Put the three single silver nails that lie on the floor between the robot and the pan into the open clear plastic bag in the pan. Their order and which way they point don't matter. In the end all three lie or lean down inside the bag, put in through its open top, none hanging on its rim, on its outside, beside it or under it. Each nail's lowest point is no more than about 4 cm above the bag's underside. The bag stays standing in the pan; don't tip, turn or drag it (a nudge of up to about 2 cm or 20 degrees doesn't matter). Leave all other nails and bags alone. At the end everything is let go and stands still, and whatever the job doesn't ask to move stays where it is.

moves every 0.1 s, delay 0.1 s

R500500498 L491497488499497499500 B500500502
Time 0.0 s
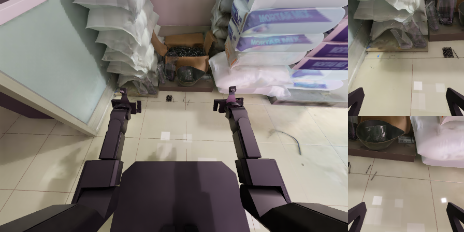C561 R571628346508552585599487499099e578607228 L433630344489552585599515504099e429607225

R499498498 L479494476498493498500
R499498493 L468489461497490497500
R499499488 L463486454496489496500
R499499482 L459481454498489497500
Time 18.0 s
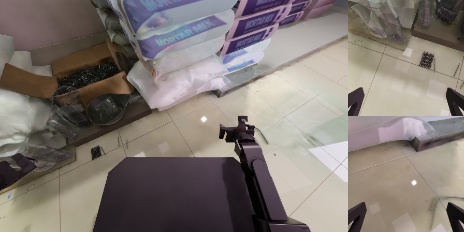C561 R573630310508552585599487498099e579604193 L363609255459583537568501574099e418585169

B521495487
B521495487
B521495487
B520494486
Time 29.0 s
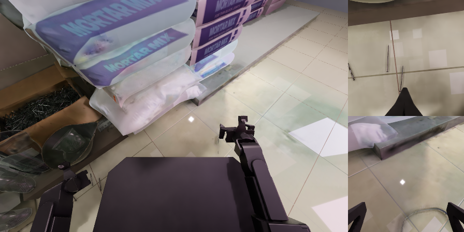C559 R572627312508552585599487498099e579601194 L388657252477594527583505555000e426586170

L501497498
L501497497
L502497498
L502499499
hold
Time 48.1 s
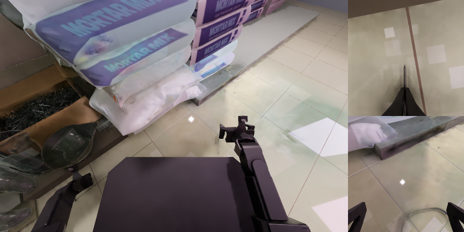C559 R572627312508552585599487498099e579601194 L371691250485595527587500549002e411591191

L503502501
L506499496
L508496491
L511497484
L516501478
L514503482
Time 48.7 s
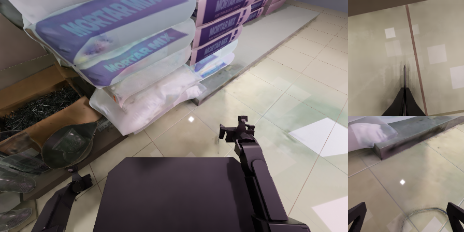C559 R572627312508552585599487498099e579601194 L373690248484595527587501548002e411590189

L509501492
L504498500
L503498500
L503498499
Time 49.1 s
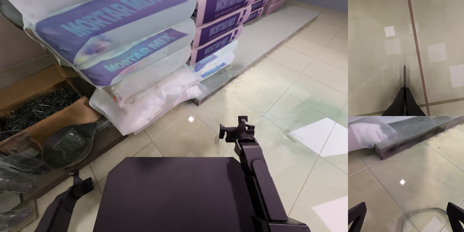C559 R572627312508552585599487498099e579601194 L375690245485595527587500549002e413590187

L504500497
L503501496
L502501498
hold
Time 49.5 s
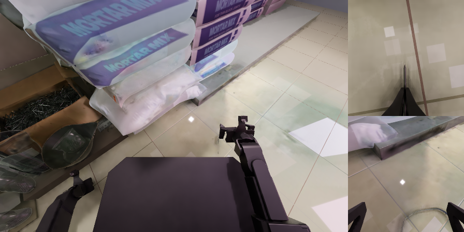C559 R572627312508552585599487498099e579601194 L375690245485595527587500549002e414590186

hold
hold
L500501499499500500520
L500501499500500500520
L500500501500500500515
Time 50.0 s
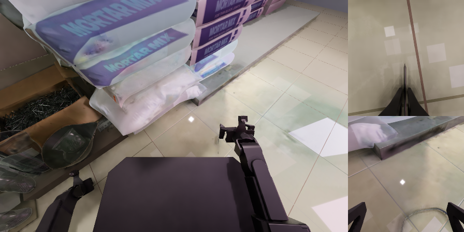C559 R572627312508552585599487498099e579601194 L375690245485595527587500549006e414590186

hold
hold
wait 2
L498495503499500499500
L497489505497500498500
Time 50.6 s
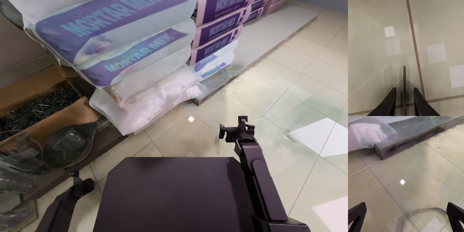C559 R572627312508552585599487498099e579601194 L376690245485596526587500549021e413590186

L492493511497500498500
L489501515497500498500
L487504514
L488505514
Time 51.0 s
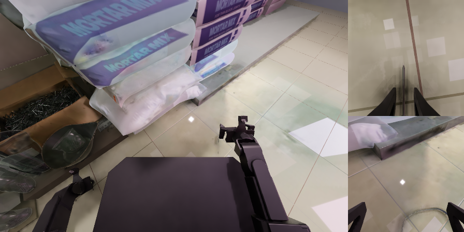C559 R572627312508552585599487498099e579601194 L375689247489597521587500550021e413590188

L493506503
L495506498
L494503500
L494501503
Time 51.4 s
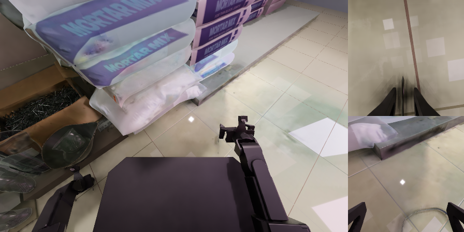C559 R572627312508552585599487498099e579601194 L374691248489597521586499550021e411591191

L494500503
L493500503
L493500503
L494500503
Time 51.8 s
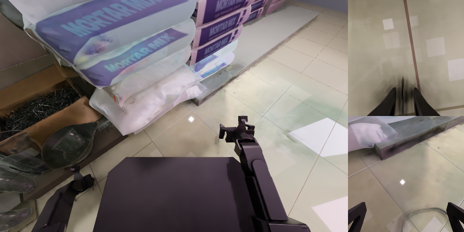C559 R572627312508552585599487498099e579601194 L374691248489597521587499550021e411591191

L497500502
hold
hold
hold
hold
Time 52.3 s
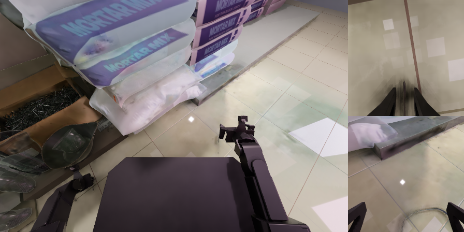C559 R572627312508552585599487498099e579601194 L373691249489597521587499550021e410591192

hold
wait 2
L500502500500500500479
L500503500500500500479
L500502501500500500493
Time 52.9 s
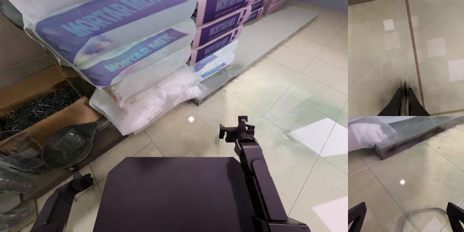C559 R572627312508552585599487498099e579601194 L373691249489597521587499550008e410591192

L501502501
L502502502
L502502501
L507489492
L512477483
L514463481503499502499
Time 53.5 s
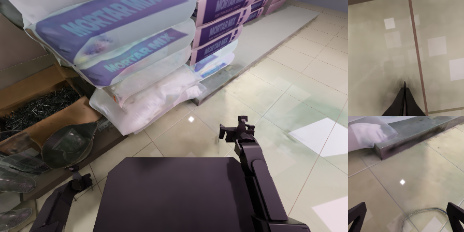C559 R572627312508552585599487498099e579601194 L372688247488597519587501550002e411590189

L517460483505497503499
L515452497510496505499
L509446505512495507499
L506443506512494508499
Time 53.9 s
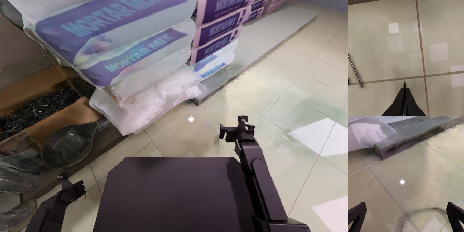C559 R572627312508552585599487498099e579601194 L375676240482596522584503554002e417585175

L506443505512493509499
L506464503508496505499
L507485502504499501499
L502496499
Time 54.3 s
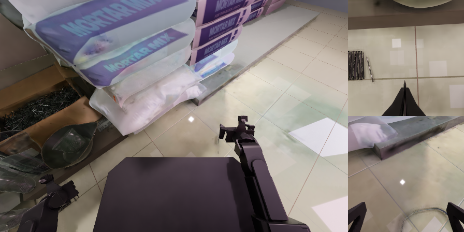C559 R572627312508552585599487498099e579601194 L376657243470590533579504561002e426582165

L502497498
L502498498
L502498498
L503498498
L503499498
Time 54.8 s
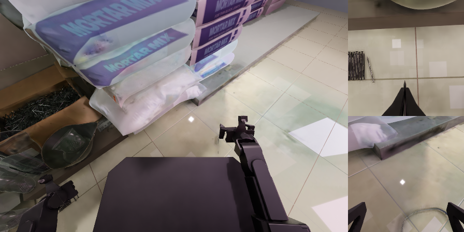C559 R572627312508552585599487498099e579601194 L376656243470589533579504561002e427582165

L501500498
hold
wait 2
L495492510502498503499
L489483521505496505499
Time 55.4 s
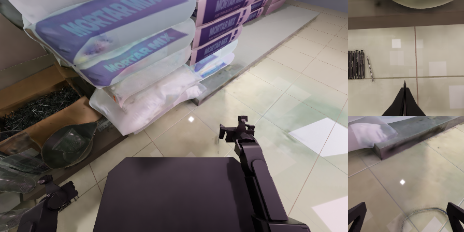C559 R572627312508552585599487498099e579601194 L376656242470589533578504562002e427582165

L484471536509495508499
L480465548512493510499
L479464553513493510499
L478468552512493510499
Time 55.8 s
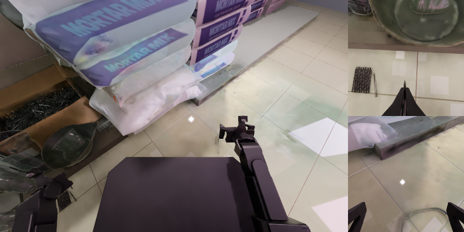C559 R572627312508552585599487498099e579601194 L369645253457582538571506570002e428587171

L473476551511494509499
L468481552510495508499
L461490550507495507499
L459497548506496506499
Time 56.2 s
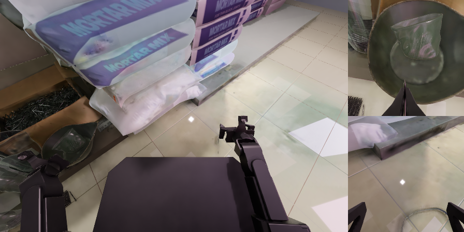C559 R572627312508552585599487498099e579601194 L359636272444570545564502577002e426595185

L460502547505496506499
L461503545504495506499
L461504544503495504499
L461503543503496504499
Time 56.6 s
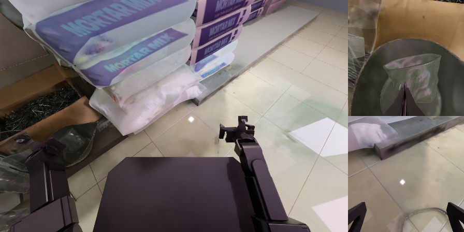C559 R572627312508552585599487498099e579601194 L345635290435560547559500581002e418598203

L459504537501497503499
L459507531500498502499
L459510525
L462515521
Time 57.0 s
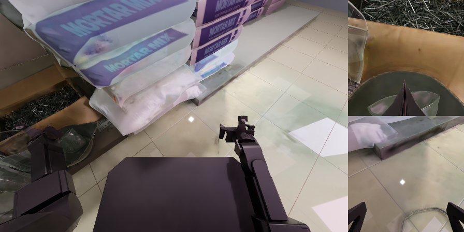C559 R572627312508552585599487498099e579601194 L330636305431555547556499583002e409597220

L476522510497499499499
L489529500497499498499
L503528494
L508525490
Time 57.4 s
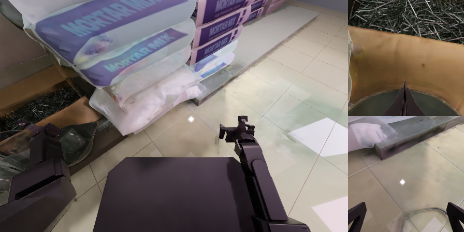C559 R572627312508552585599487498099e579601194 L323642309431555547556500583002e403593229

L510516493
L513517492
L511514493
L507508497
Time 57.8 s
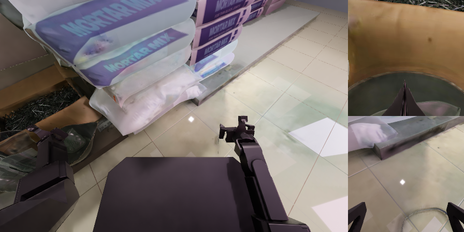C559 R572627312508552585599487498099e579601194 L326648306431556546556501583002e405594228

L502501501
L500498502
L500499502
hold
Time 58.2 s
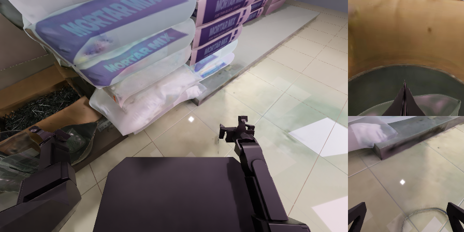C559 R572627312508552585599487498099e579601194 L328650305431557546556501583002e406595227

hold
hold
L500500501501500500514
L500500501500500500514
L501501500500500500510
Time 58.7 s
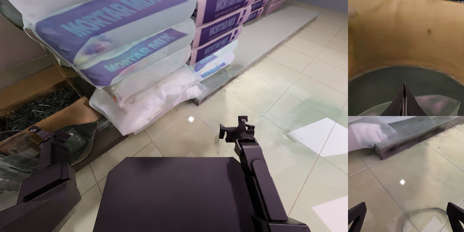C559 R572627312508552585599487498099e579601194 L328650305431556546556500583004e406595227

hold
hold
hold
hold
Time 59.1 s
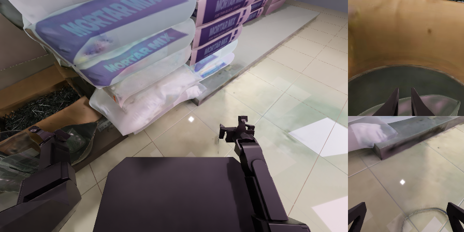C559 R572627312508552585599487498099e579601194 L328650305431556546556500583014e406595227

hold
L499488501
L497476501
L503470486499500499500
L511472469497500496500
